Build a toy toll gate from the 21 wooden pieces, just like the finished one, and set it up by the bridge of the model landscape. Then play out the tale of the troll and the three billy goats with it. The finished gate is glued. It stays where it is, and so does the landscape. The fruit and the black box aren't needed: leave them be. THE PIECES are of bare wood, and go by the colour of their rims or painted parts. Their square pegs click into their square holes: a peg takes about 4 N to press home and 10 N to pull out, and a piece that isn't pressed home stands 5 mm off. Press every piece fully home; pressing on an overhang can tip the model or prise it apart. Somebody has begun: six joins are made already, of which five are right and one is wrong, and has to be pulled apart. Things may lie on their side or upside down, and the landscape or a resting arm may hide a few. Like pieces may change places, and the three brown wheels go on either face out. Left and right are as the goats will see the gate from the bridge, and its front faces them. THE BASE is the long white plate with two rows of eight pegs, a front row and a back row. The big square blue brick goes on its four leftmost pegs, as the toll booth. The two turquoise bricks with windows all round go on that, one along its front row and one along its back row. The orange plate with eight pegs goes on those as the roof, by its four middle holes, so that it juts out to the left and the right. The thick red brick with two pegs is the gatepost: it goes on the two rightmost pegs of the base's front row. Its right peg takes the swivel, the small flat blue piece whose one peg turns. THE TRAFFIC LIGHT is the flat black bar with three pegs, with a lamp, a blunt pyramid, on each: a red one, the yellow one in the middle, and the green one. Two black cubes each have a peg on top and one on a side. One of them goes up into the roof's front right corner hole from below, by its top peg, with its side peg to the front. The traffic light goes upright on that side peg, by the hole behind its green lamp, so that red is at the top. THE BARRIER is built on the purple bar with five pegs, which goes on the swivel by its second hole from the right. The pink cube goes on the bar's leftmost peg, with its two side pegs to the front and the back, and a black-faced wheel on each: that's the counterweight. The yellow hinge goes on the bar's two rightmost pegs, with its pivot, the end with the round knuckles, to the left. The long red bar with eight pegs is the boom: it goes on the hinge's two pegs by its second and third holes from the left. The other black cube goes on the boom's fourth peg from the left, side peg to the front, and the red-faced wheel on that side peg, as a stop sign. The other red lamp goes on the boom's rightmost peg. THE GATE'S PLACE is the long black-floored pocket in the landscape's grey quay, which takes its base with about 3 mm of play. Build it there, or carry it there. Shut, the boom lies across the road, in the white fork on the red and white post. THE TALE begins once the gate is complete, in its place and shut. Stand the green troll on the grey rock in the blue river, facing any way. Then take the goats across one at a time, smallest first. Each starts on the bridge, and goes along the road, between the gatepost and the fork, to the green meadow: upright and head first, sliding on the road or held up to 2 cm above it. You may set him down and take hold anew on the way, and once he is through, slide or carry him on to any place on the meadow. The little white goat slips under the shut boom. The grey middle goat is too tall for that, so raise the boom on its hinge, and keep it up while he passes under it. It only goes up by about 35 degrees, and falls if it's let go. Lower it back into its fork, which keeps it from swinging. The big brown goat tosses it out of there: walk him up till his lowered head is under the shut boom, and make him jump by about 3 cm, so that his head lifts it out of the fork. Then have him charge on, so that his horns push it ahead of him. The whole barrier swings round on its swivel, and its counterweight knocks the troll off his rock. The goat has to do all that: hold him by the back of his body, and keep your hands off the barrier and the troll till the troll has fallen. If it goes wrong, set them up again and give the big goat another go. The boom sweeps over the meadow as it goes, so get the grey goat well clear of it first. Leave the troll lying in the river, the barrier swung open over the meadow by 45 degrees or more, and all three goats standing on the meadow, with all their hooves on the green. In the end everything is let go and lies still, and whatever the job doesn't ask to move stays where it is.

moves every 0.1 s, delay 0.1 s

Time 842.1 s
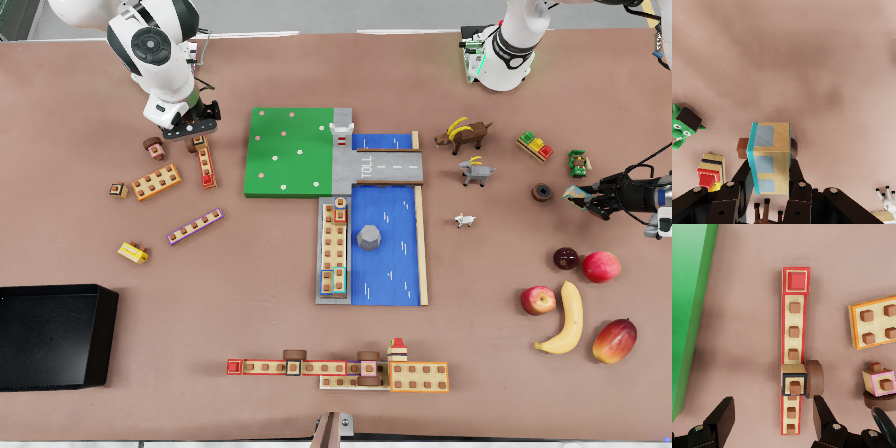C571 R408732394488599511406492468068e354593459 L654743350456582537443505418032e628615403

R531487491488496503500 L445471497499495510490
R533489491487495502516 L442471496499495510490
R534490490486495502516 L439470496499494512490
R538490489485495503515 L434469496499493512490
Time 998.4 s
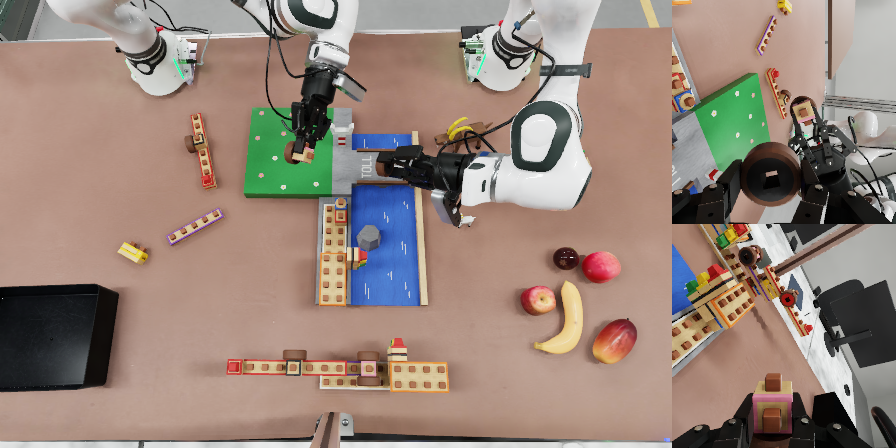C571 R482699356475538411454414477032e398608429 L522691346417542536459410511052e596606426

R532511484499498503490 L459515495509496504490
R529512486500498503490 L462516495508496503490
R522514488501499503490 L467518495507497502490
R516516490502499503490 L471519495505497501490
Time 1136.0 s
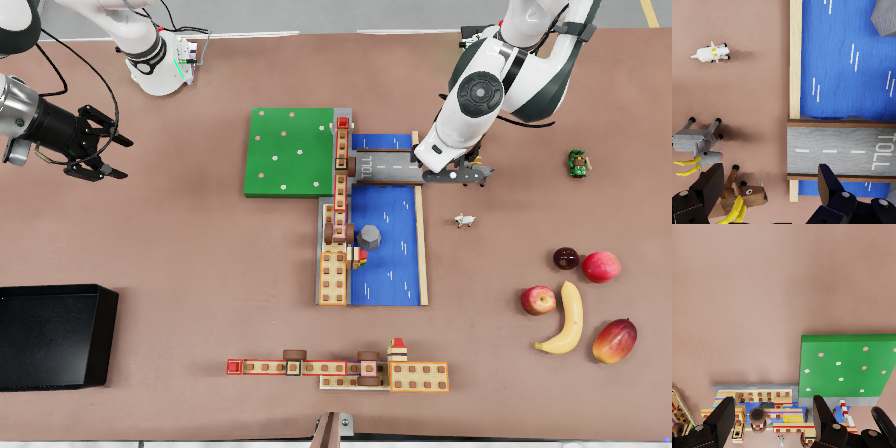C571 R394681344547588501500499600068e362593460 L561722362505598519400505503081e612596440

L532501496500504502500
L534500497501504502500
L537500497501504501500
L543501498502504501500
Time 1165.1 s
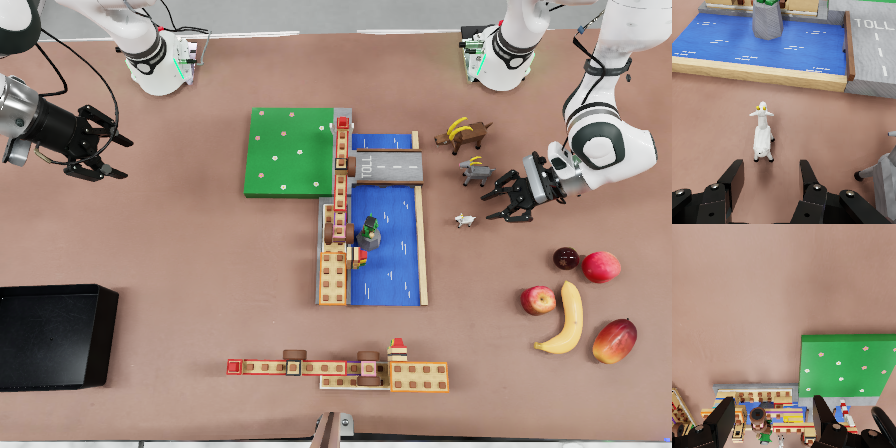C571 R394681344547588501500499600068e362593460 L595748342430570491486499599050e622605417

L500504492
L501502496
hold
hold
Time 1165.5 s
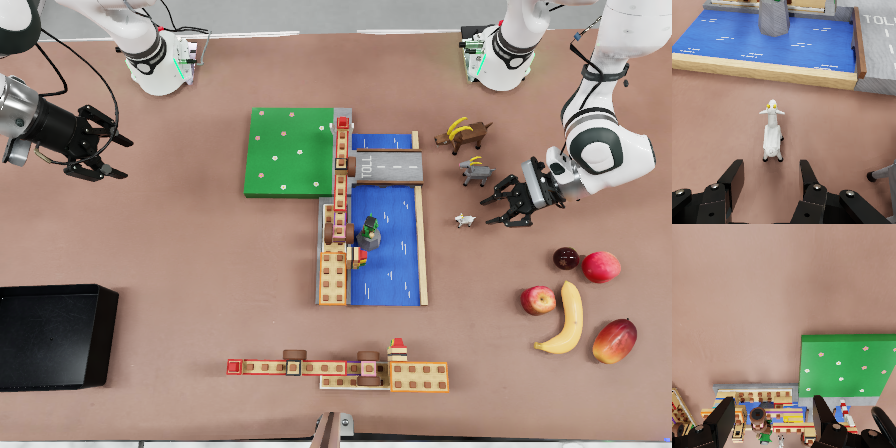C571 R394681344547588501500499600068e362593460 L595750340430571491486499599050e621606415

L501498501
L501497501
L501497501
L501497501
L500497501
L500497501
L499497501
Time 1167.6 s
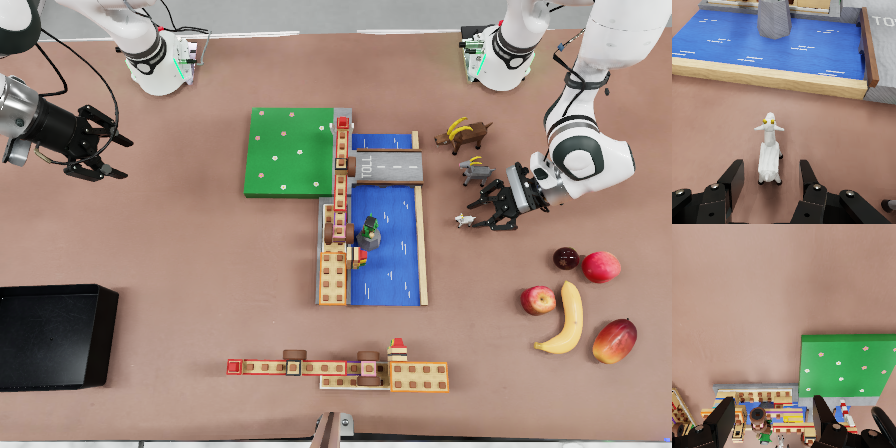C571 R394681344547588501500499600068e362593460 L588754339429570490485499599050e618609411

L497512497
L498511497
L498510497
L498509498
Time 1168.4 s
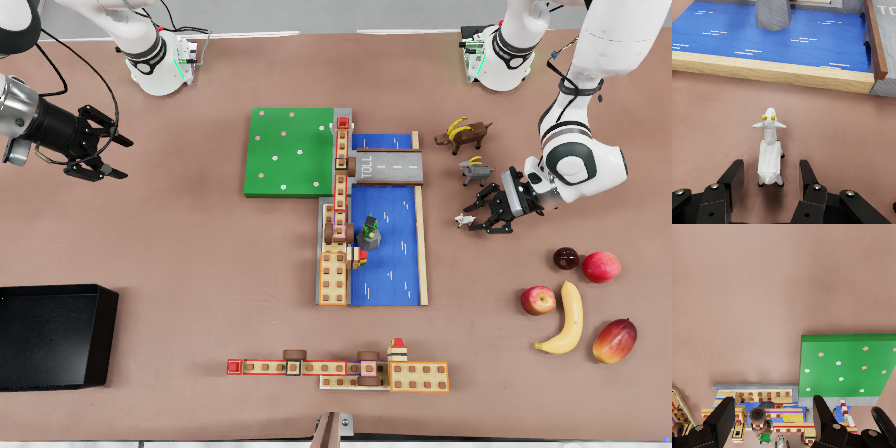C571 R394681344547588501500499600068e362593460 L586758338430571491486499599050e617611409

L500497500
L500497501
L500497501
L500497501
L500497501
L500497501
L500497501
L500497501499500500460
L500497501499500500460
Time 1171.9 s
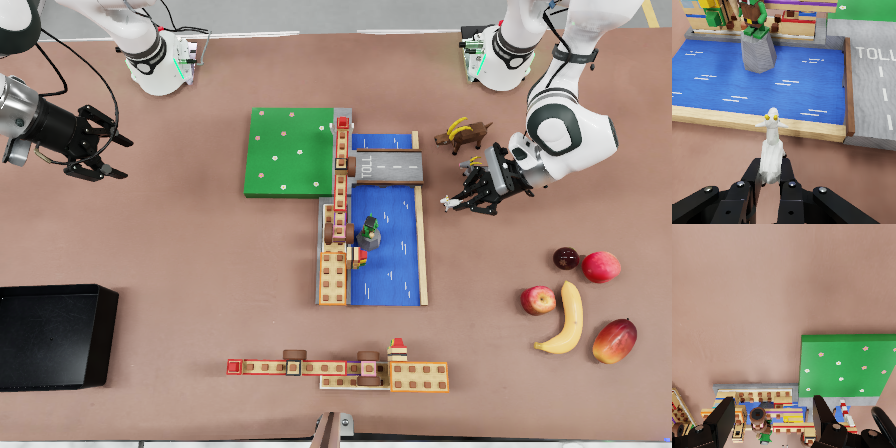C571 R394681344547588501500499600068e362593460 L573742345434574489487503599019e617600426

L464487531504503490490
L462487530504504493490
L461487530505505495490
L461488529505505497490
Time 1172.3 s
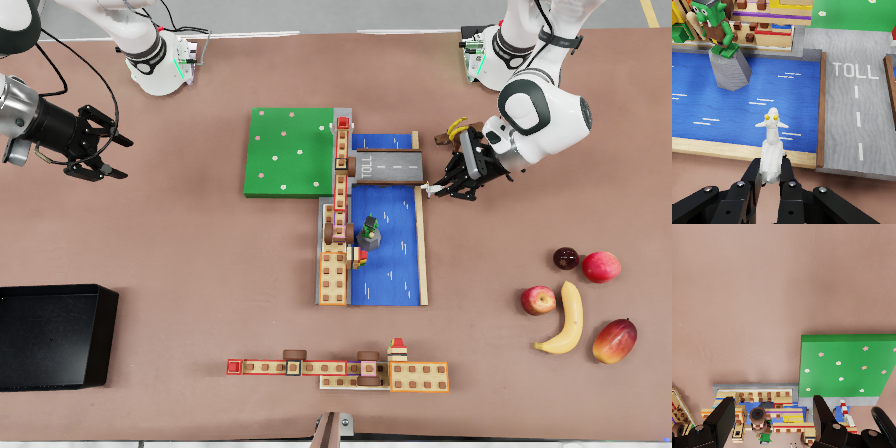C571 R394681344547588501500499600068e362593460 L561738353439579492491502600019e615597434

L462489528504504500490
L461490528503504502490
L460490527503503504490
L457491527502502506490
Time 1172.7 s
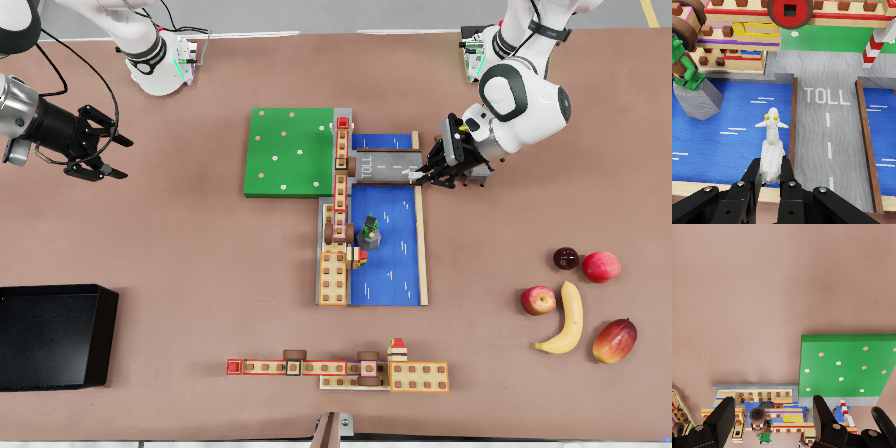C571 R394681344547588501500499600068e362593460 L550735361438578497496500600019e614596438

L455491527502501507490
L455492527501502508490
L459499524500503507490
L464505521500503506490
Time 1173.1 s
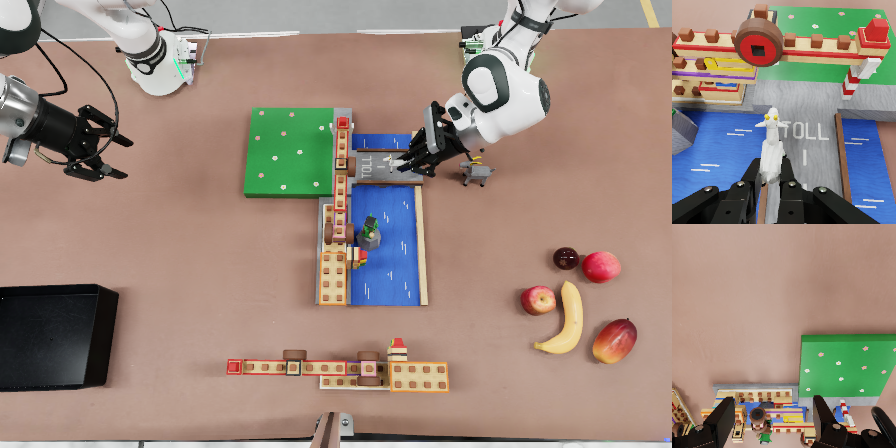C571 R394681344547588501500499600068e362593460 L538733369433574499498499600019e613596440

L470510517500502505490
L476512512500502504490
L483517506
L487519502
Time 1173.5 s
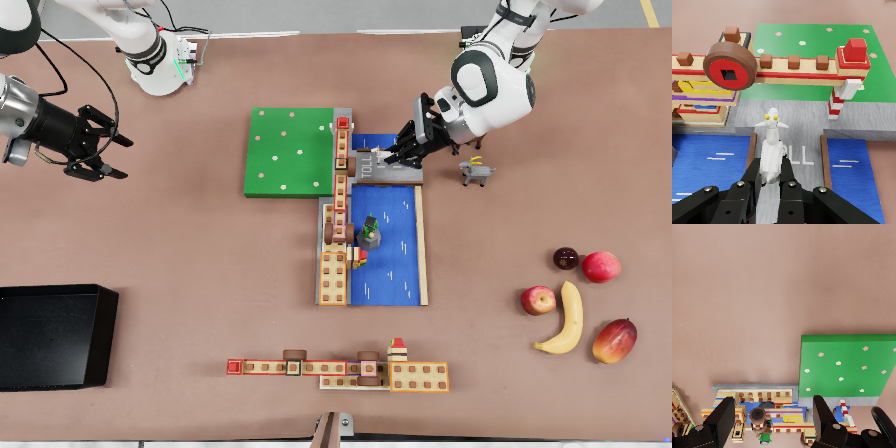C571 R394681344547588501500499600068e362593460 L531734374429570499499501600019e611596440

L489519499
L489517497
L488516496
L487515495
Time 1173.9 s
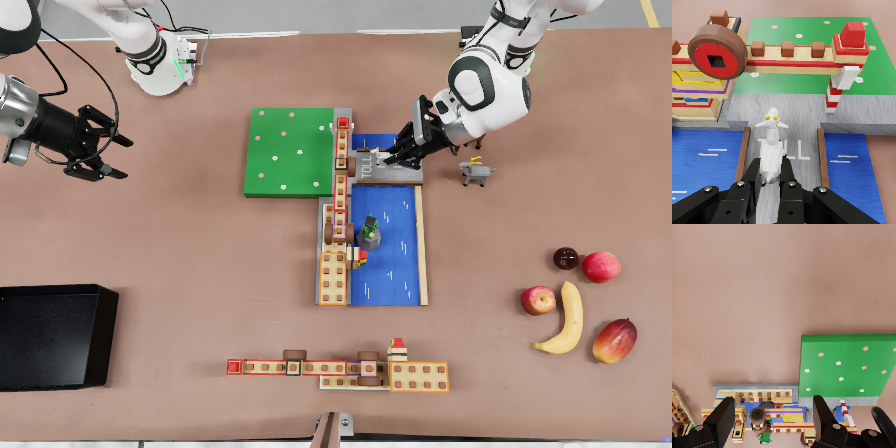C571 R394681344547588501500499600068e362593460 L531738376429570499499501600019e609597437

L487514495
L487513495
L487510495
L487508495
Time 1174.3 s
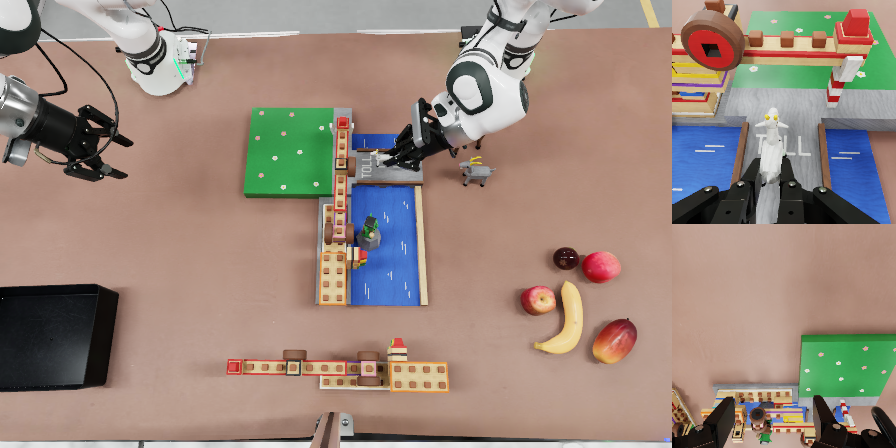C571 R394681344547588501500499600068e362593460 L531741376429571499499501600019e607598435

L487506495
L487505495
L487504495
L487504495
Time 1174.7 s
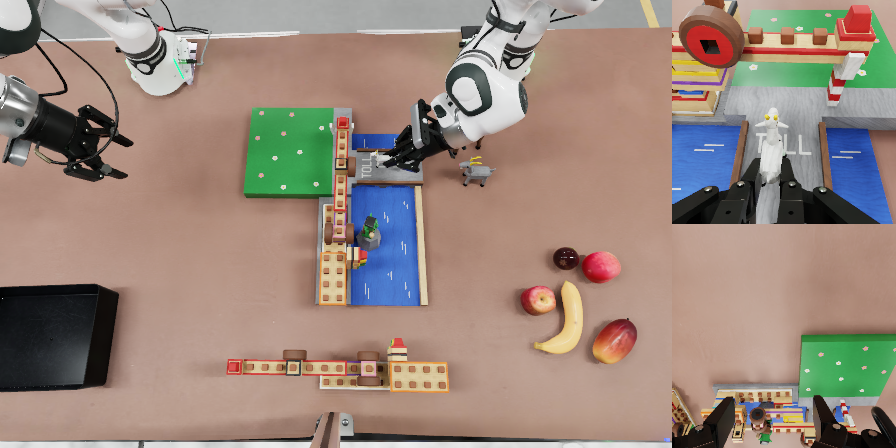C571 R394681344547588501500499600068e362593460 L531742375429571499499501600019e607599434

L488504496
L492505497
L496503498
hold
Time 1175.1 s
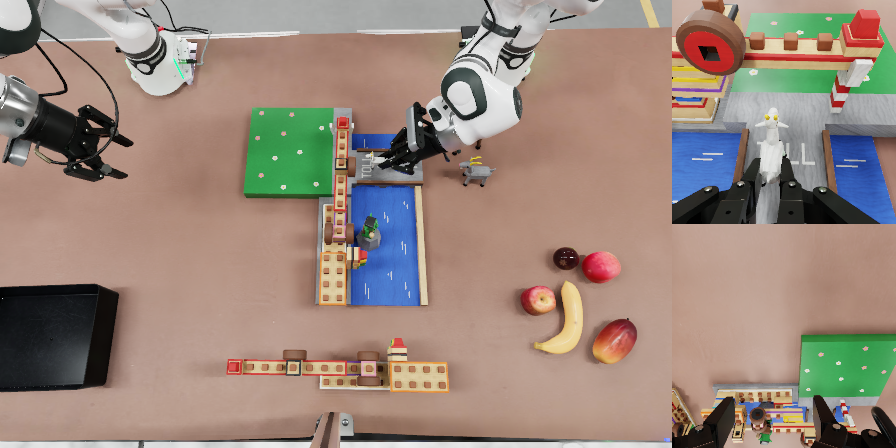C571 R394681344547588501500499600068e362593460 L528743375428570500500500600019e605600433

L502498499
L502497500
L502497501
L501497502
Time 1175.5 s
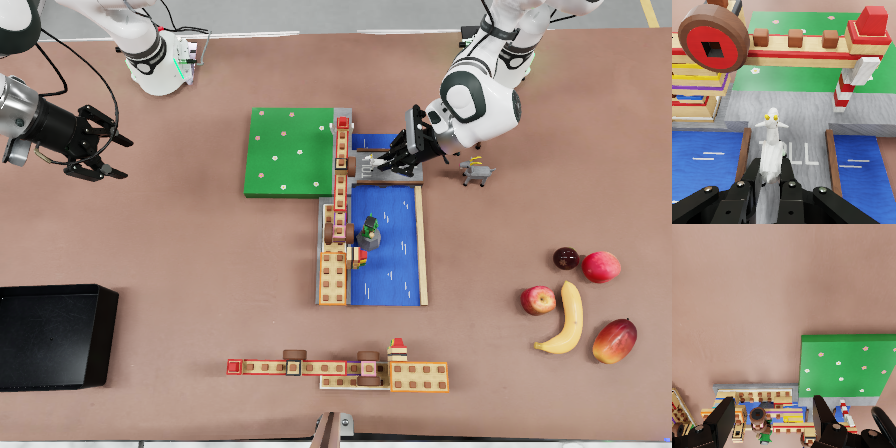C571 R394681344547588501500499600068e362593460 L527744374428570500500499600019e604601432

L501497502
L501497502
L501497502
L501497502
L501497502
L501501502
L502506503
L502510503500500501490
L501514503
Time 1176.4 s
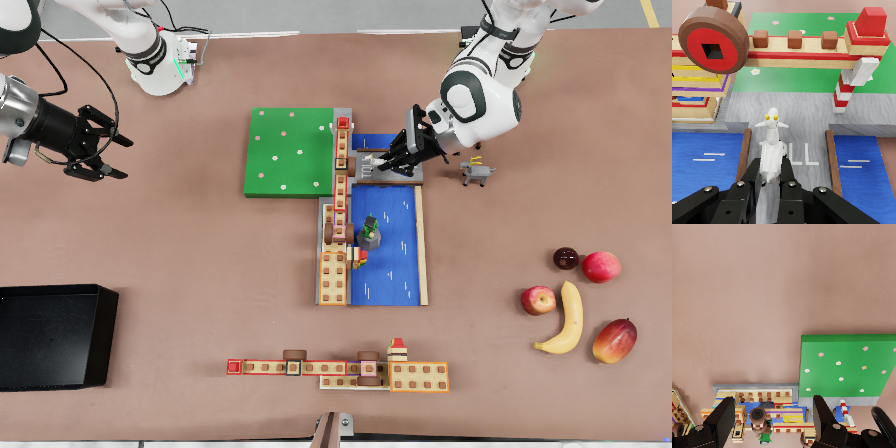C571 R394681344547588501500499600068e362593460 L527743374428569500500500600019e604600432

L501515501
L501517500
L501516499
L501515498
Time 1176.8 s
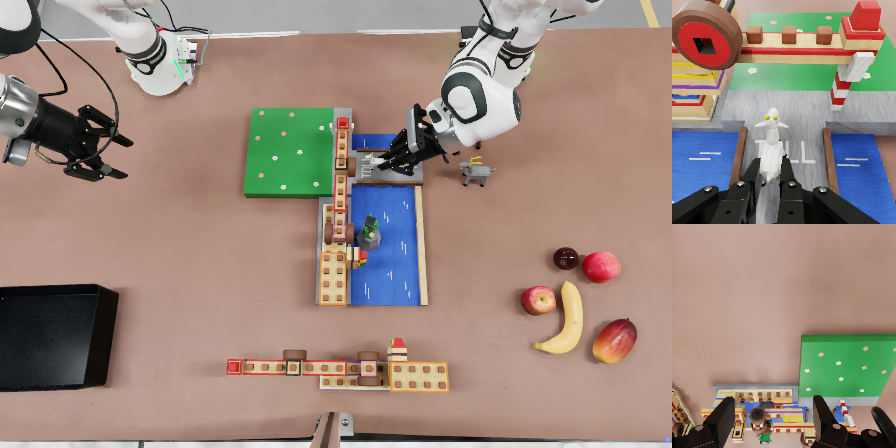C571 R394681344547588501500499600068e362593460 L528745375427569500500501600019e604601431

L500514497
L500514496
L499513496
L499512496
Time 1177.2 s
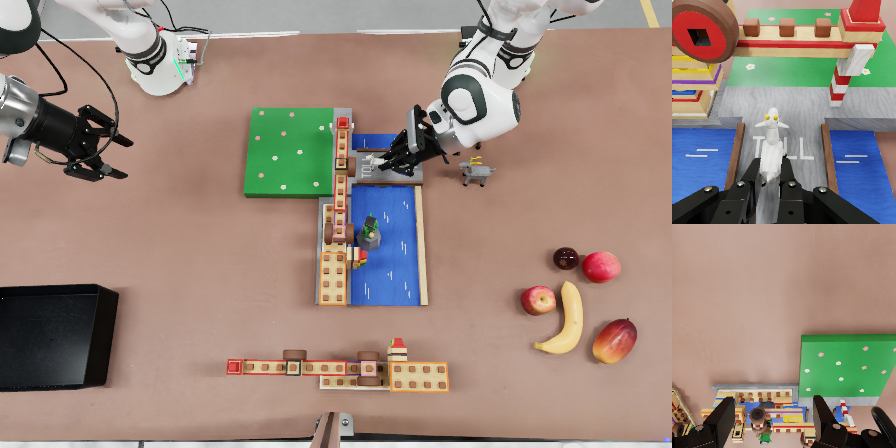C571 R394681344547588501500499600068e362593460 L528746375427569500501500600019e603601430

L498506497
L497500497
L497500497
L497500497
L487500498
L477500499
L464501499
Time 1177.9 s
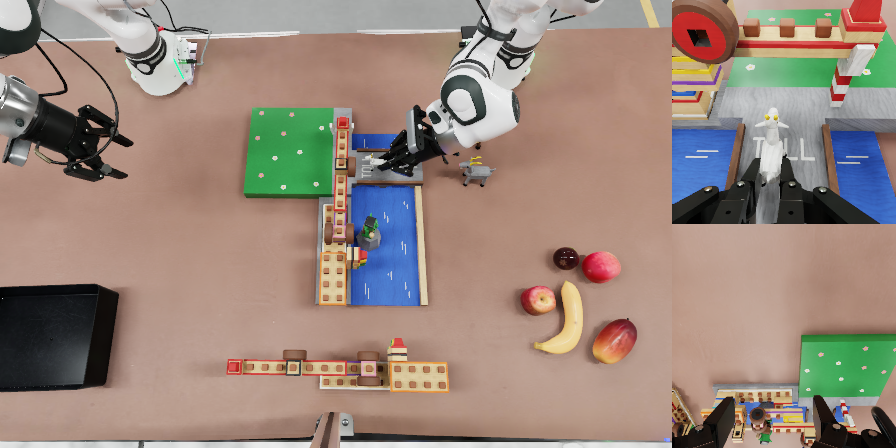C571 R394681344547588501500499600068e362593460 L526745375427568500501501600019e603601430

L458504500
L467509499503498498490
L470513497503497497490
L475516495503497497490
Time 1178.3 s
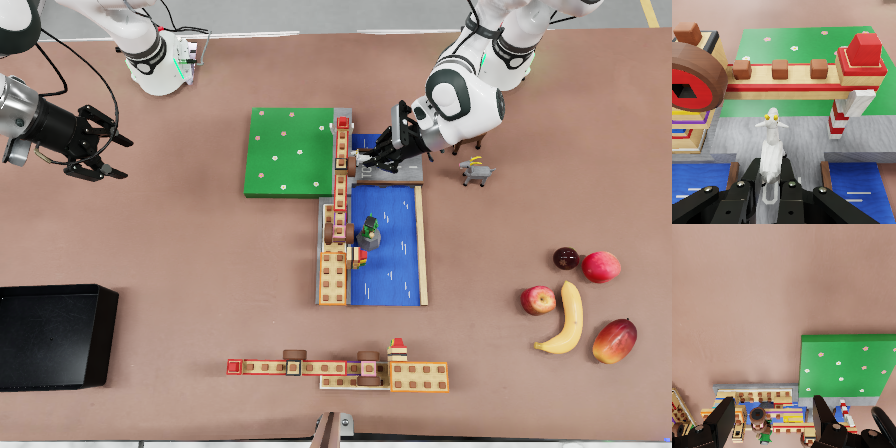C571 R394681344547588501500499600068e362593460 L517743376426567501503502600019e600602431

L476516495502497497490
L481515495502497497490
L483514496502497497490
L484513496503497498490
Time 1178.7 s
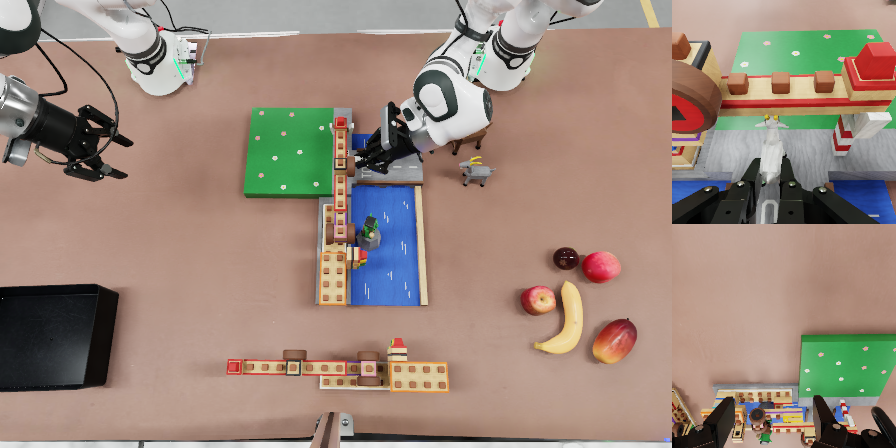C571 R394681344547588501500499600068e362593460 L511744376426568501502502600019e597604429

L482511497503497498490
L480510497503498499490
L482509497502498499490
L486510496502497498490
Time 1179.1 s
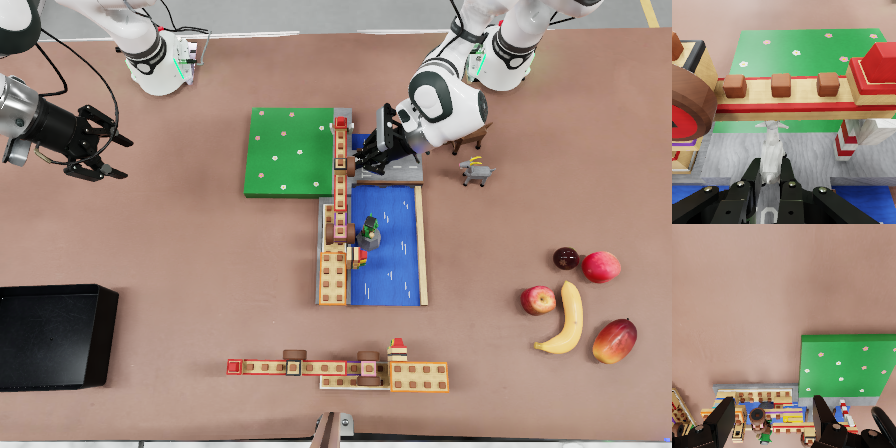C571 R394681344547588501500499600068e362593460 L509745376427568501502501600019e596605429

L492512496502497498490
L495514496502497498490
L496515497502497498490
L496516497502497498490
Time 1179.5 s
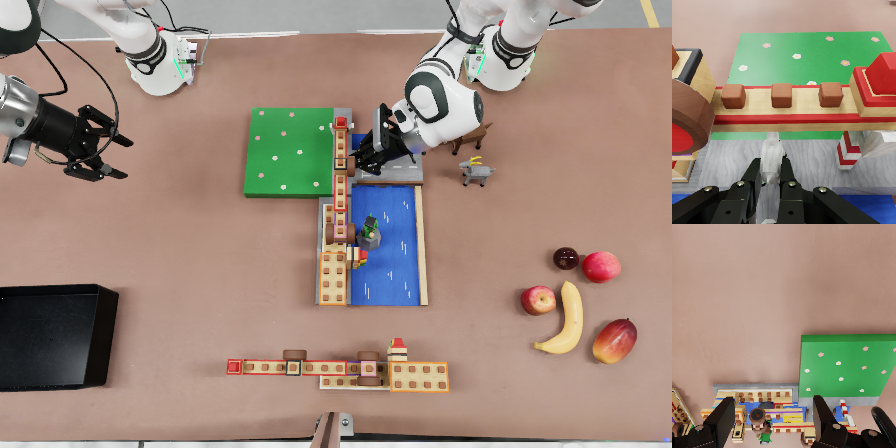C571 R394681344547588501500499600068e362593460 L507745376426568501502501600019e595605428

L496515497502498498490
L496514497
L497513497
L497513497
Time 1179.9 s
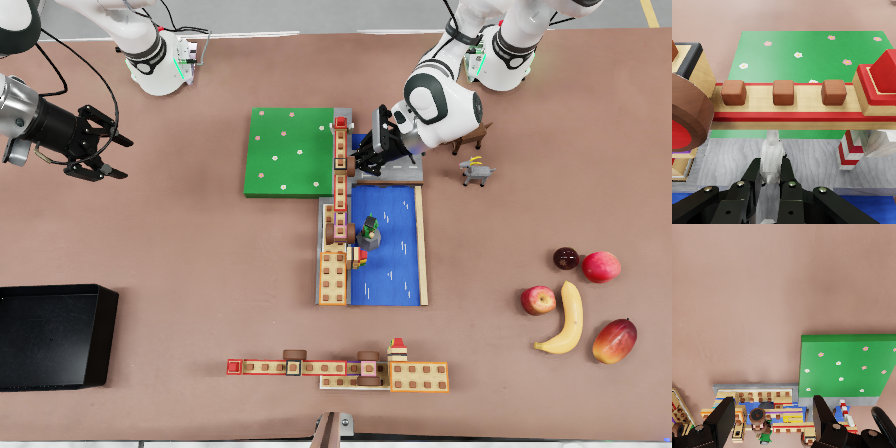C571 R394681344547588501500499600068e362593460 L507746376426568501501500600019e594606427

L497512497
L497511497
L498508497
L499505498
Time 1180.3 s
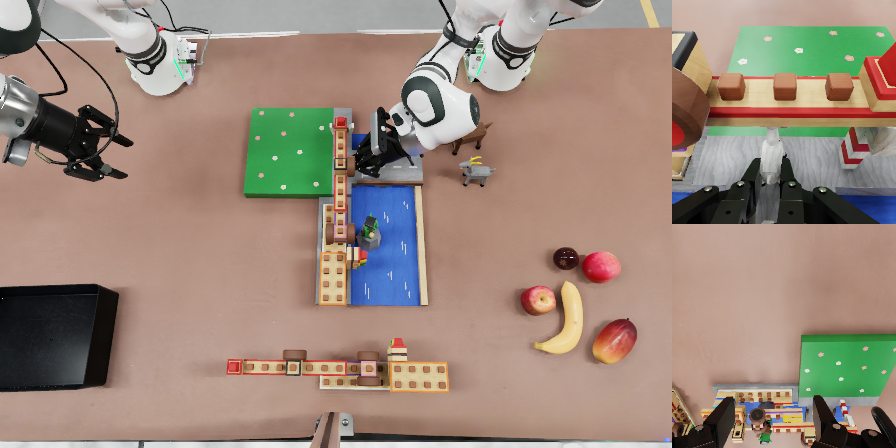C571 R394681344547588501500499600068e362593460 L506749376427569501501500600019e593607426

L500501498
L502501499
L503501500
L503501500
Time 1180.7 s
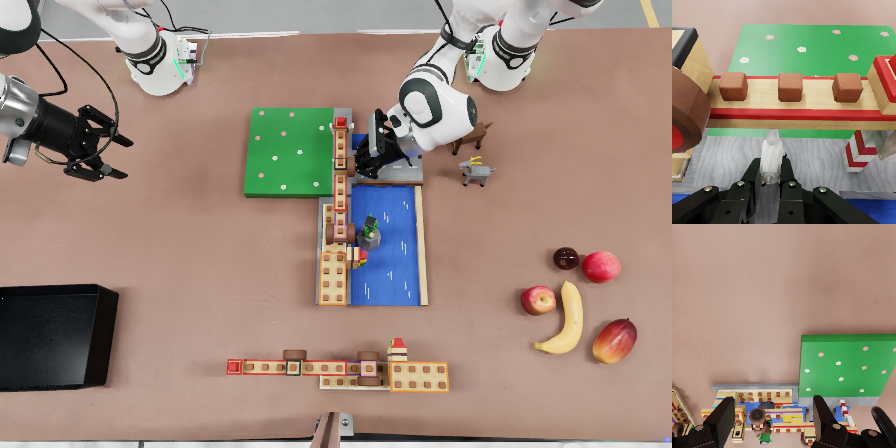C571 R394681344547588501500499600068e362593460 L506749375427569501500499600019e592608426

L503501500
L503501500
L503501500
L502501500
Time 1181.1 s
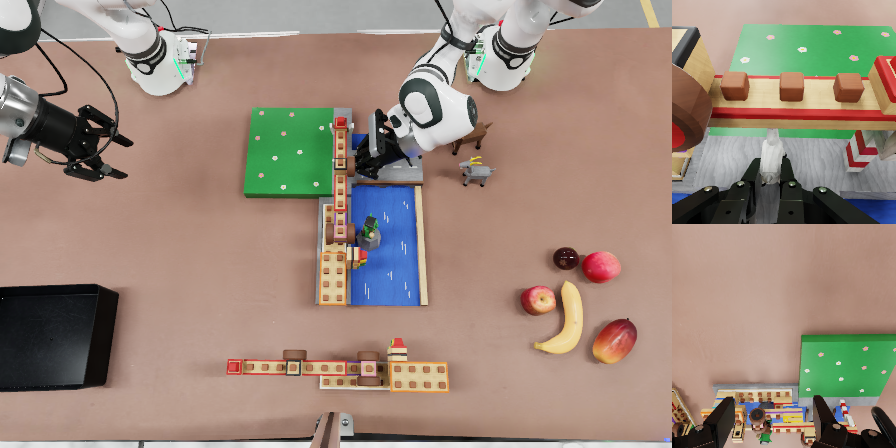C571 R394681344547588501500499600068e362593460 L506749375427569500500499600019e593608425

L502501501
L502501501
R512508505500500498480 L501500501
R525515509500500497480
R530517511500500497480 L500499501
R539521512499501495500 L500499501500500500530
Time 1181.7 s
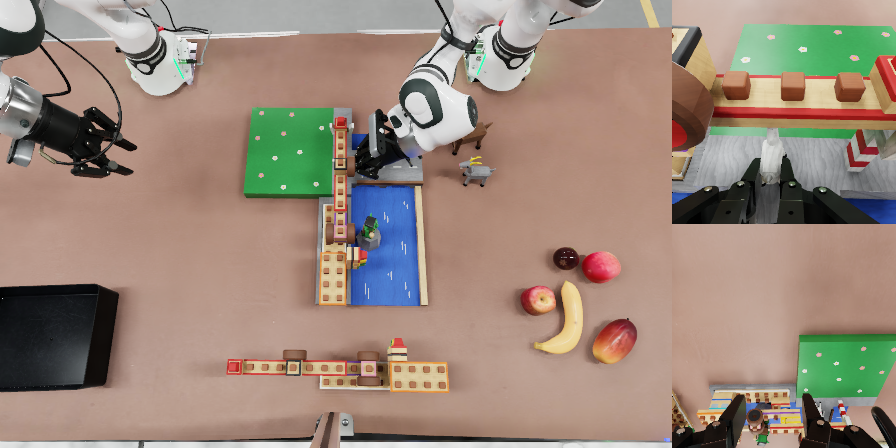C571 R396683345547588503498498600049e363593460 L506749375427569500500499600019e593608425

R543523512498502494500 L500499501500500500530
R545525514498503493500 L500499501500500500530
R534520511498503494500 L499498502500500500521
R533520511498503494500 L501492502500500501509
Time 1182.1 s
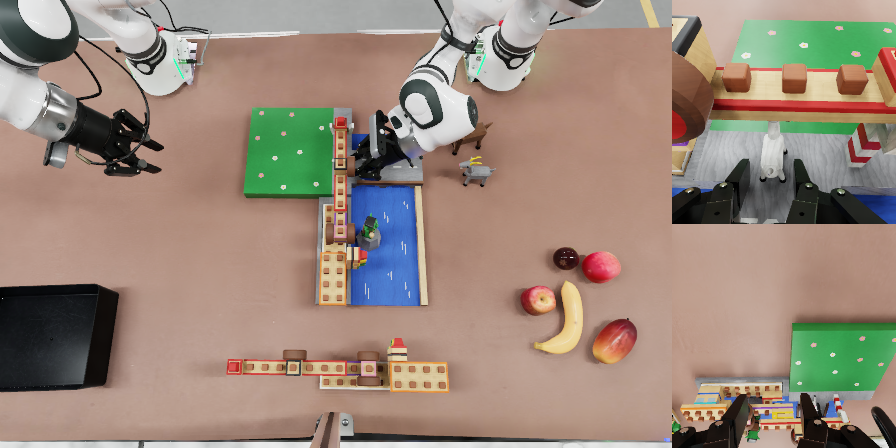C571 R407689349550586504497497600047e364593460 L507750375428569500499499600045e592608425

R535519511497503494500 L505487501
R540522513497503493500 L509484501
R532519510497503494500 L508483502
R532521511497503494500 L510480503
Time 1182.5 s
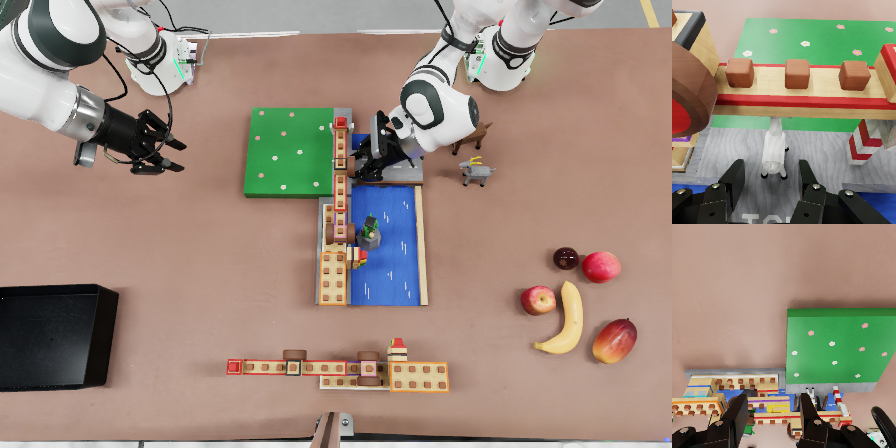C571 R417694352554584504498497600047e364593460 L508750374428570500499499600049e593608425

R534522511497503494500 L512477504
R538524513497503493500 L514476505
R530520510498503495500 L512478505
R530522511498503495500 L513478505500503501500
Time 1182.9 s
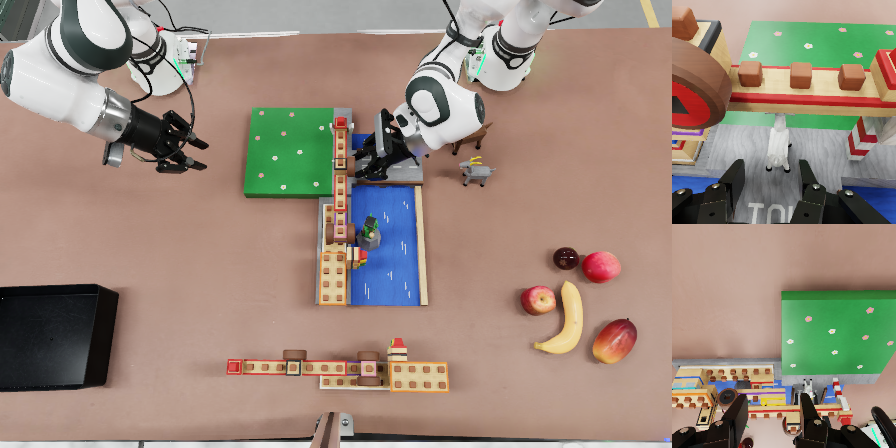C571 R427700356558581503498498600047e365593459 L510747374428569498497499600049e595606427

R531522510498503494500 L514477504500503501500
R536525512498503493500 L516476504500503501500
R527521510498503495500 L513479504500503501500
R527523511498503496500 L518475503501503501500
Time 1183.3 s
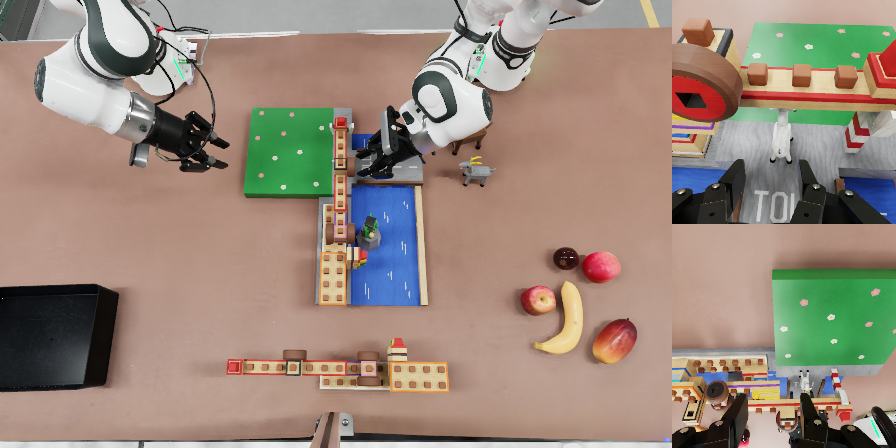C571 R437705359563578503498498600047e366593456 L514744373428570498497500600049e598604429

R529523511498503495500 L522472502501503500500
R534525512498504494500 L527468500501503500500
R525522510498503496500 L522470501500503501500
R525524511498503497500 L526467501500503500500
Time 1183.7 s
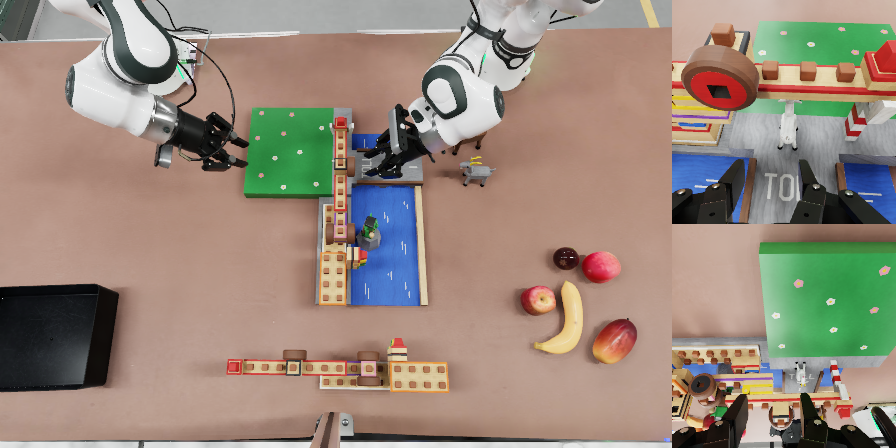C571 R448710363567574503498498600047e368594452 L519740371430571498497500600049e602601432

R527524511498504497500 L530466500501503499500
R533526511498504496500 L535462498501503499500
R525522509498504497500 L527467500
R526523508498503497500 L529466499501503500500
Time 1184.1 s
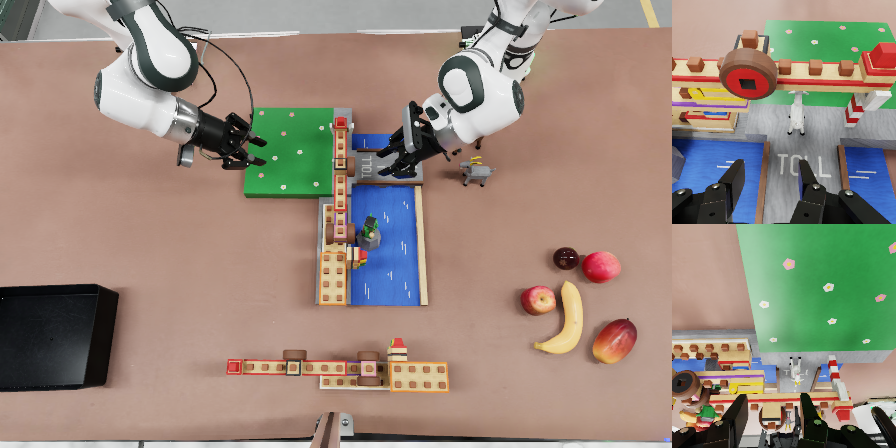C571 R457716367571571503498498600047e371595447 L527734368432573498497500600049e608598437

R528523506498504497500 L531467500501503498500
R533526507498504496500 L535465497501503497500
R525522506499503498500 L528470500
R526525506499503498500 L529468500501502499500
